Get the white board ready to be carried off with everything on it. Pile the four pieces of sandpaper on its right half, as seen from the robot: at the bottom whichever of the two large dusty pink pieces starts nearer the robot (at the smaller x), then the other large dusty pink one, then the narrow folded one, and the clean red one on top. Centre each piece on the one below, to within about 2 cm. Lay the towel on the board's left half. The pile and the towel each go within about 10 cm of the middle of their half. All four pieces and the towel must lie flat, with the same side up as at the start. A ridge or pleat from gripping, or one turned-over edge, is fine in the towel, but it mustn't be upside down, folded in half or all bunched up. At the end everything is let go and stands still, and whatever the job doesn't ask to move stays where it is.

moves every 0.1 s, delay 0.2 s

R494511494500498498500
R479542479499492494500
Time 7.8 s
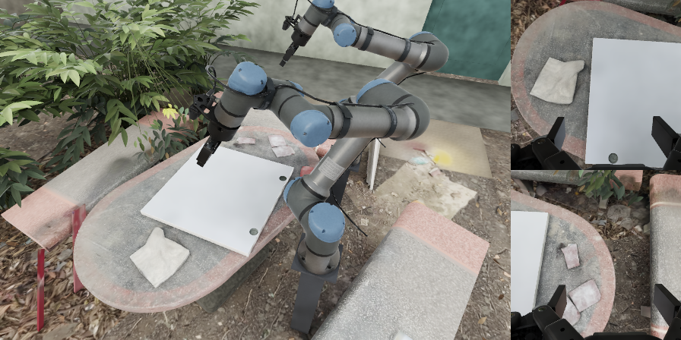C542 R530645593454587517535500593087 L460645425457588519536497593088

R463586456498484488500
R462626433498477482500
R478590451499483487500
R494600445499481486500
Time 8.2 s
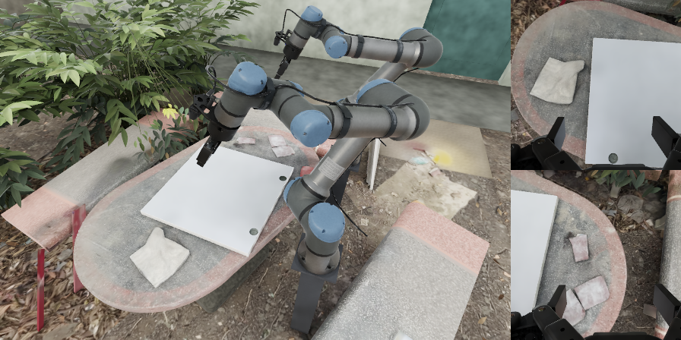C542 R522665583461592510523499597087 L460645425457588519536497593088

R512615439499478483500
R513602447500481485500
R529589457501482486500
R541586463501482486500
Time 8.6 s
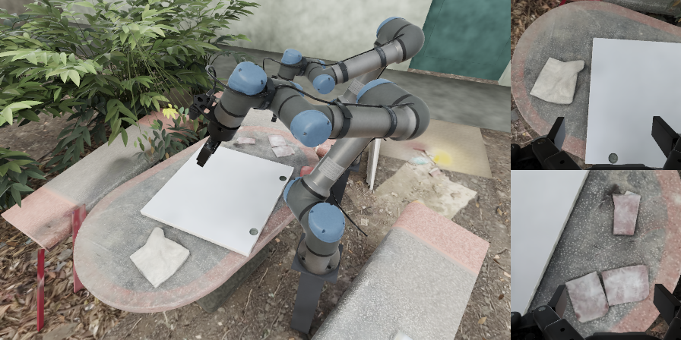C542 R520706561480598501496498600087 L460645425457588519536497593088

R555599461502479482500
R539558480501487489500
R519524493501494496500
R505505498
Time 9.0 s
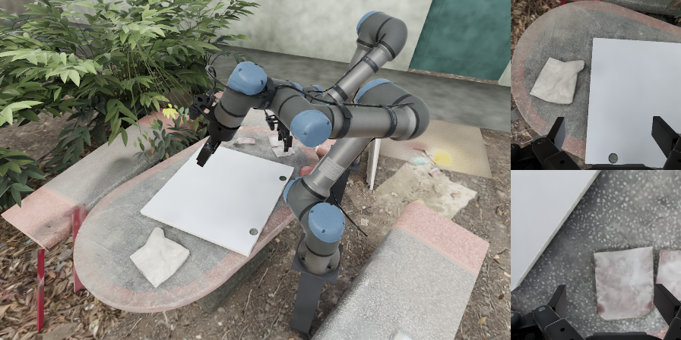C542 R534737548498600500474500597087 L460645425457588519536497593088

hold
hold
hold
hold
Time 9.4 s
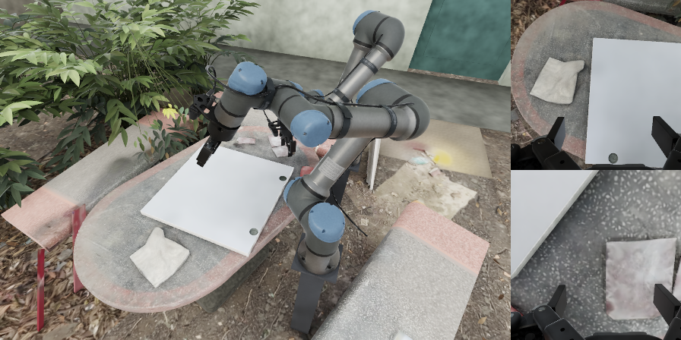C542 R537740547500600500471500596087 L460645425457588519536497593088

R500501501500501499460
R500502501499501499460
R499503502499502500460
R499502501500502500461
R500503502500502500477
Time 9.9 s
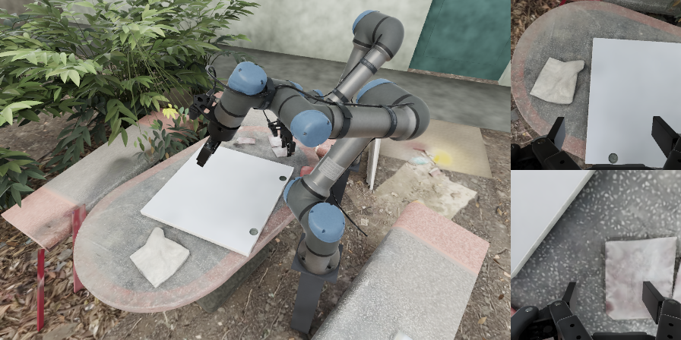C542 R537741547500600500472500596061 L460645425457588519536497593088

R500502501500502500483
hold
R500502501
R500502501
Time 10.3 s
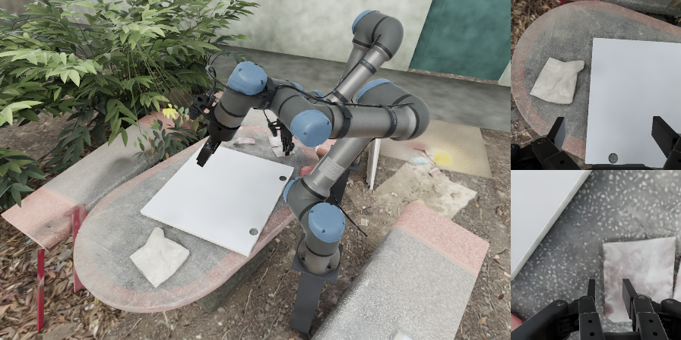C542 R537742548500600500474500597030 L460645425457588519536497593088

R500503501
hold
R500502500
R500502500
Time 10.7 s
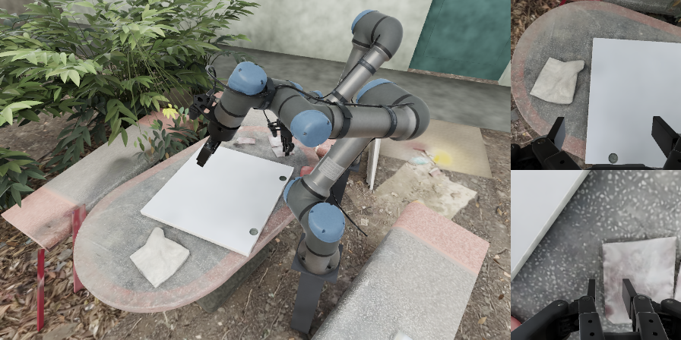C542 R537742548500600500474500597030 L460645425457588519536497593088

R500503500
R500502500
R501502500
R501502500
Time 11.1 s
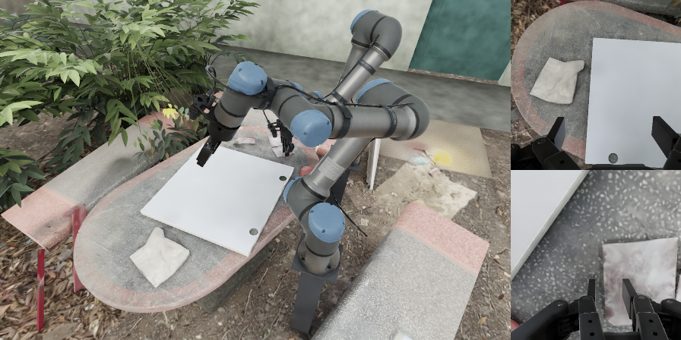C542 R537743548500600500474500597030 L460645425457588519536497593088

R500503500
R500502500
R500502500
R500502501
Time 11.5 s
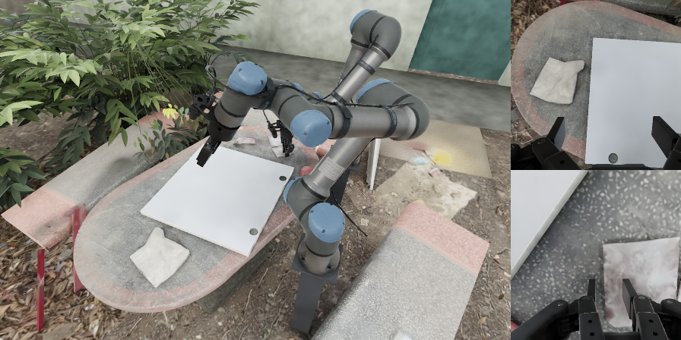C542 R537744548500600500475500597030 L460645425457588519536497593088

R500503500
R500502500
R500500500
hold
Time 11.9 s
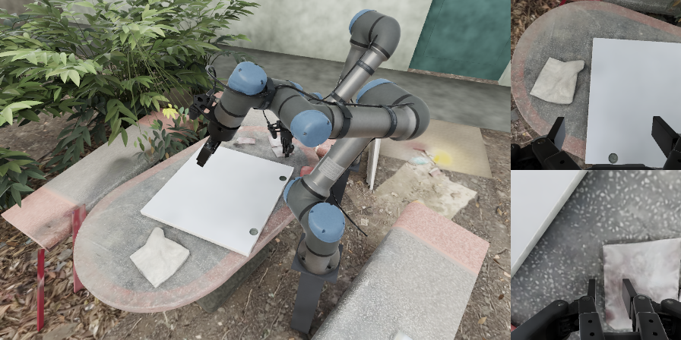C542 R537745548500600499475500597030 L460645425457588519536497593088

hold
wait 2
R500499500500500500470
R500499500500500500470
R500499500500500500471
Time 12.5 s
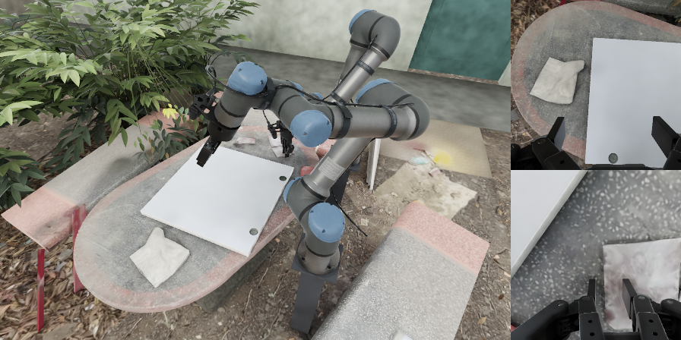C542 R537745548500600500475500597029 L460645425457588519536497593088

R500500500500500500488
R500500500500500500491
R500500500500500500491
R500491500500500500491
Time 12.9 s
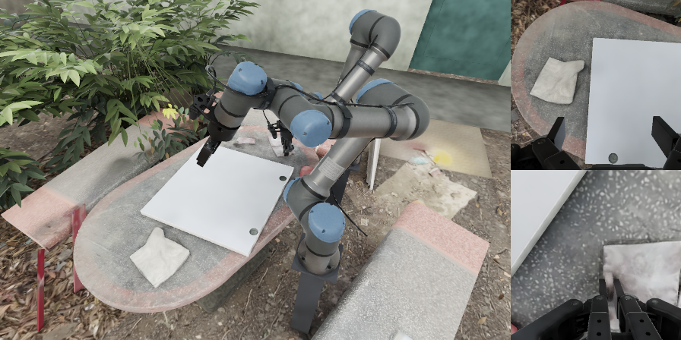C542 R537744548500600500475500597009 L460645425457588519536497593088

R500483500
R498467503
R498458505
R495449507
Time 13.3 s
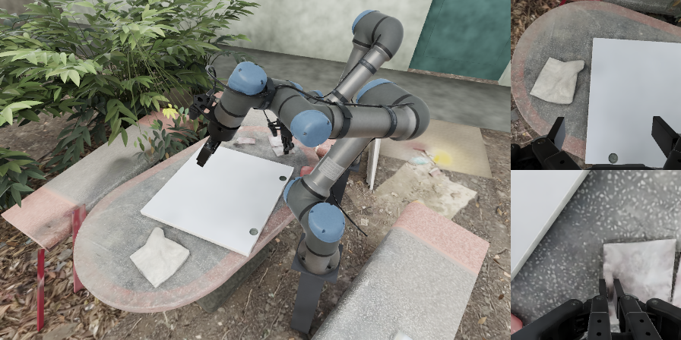C542 R537740548500600500475500597009 L460645425457588519536497593088

R493449507
R483451502
R475455497
R481473496
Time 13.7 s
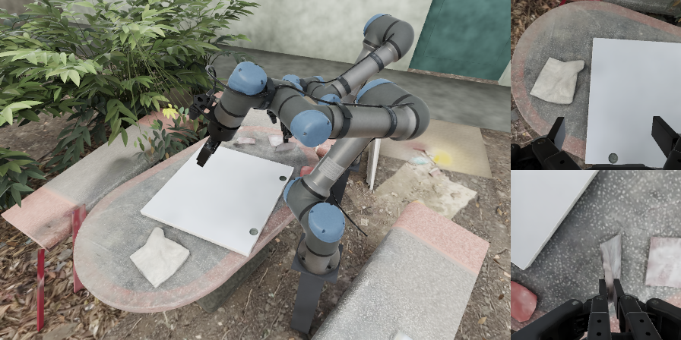C542 R535723550500600500474500597009 L460645425457588519536497593088

R493489499
R501501500
hold
hold
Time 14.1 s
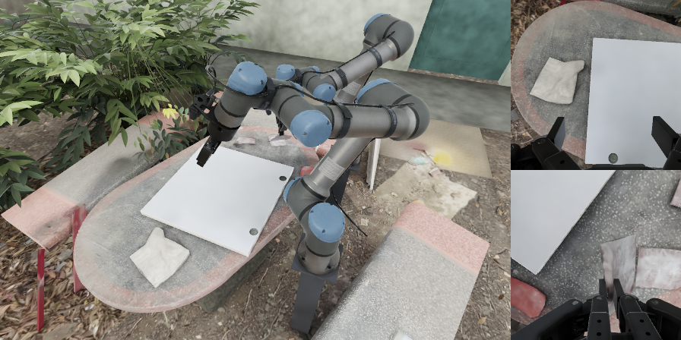C542 R529713549500600500474500597009 L460645425457588519536497593088

hold
hold
R494498498
R478494491500503500491
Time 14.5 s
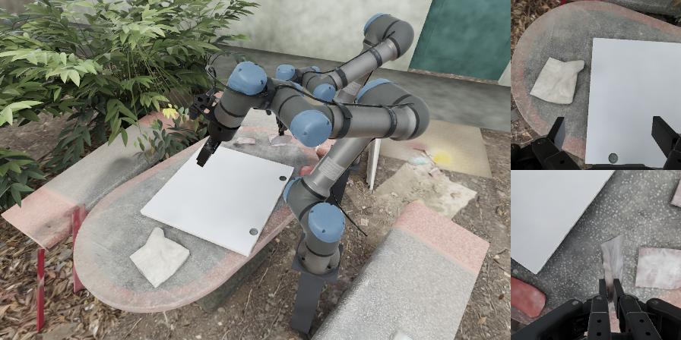C542 R529714549500600500474500597009 L460645425457588519536497593088

R455490482500507500491
R434490473500511500491
R420494467500512500491
R414502464500513500491
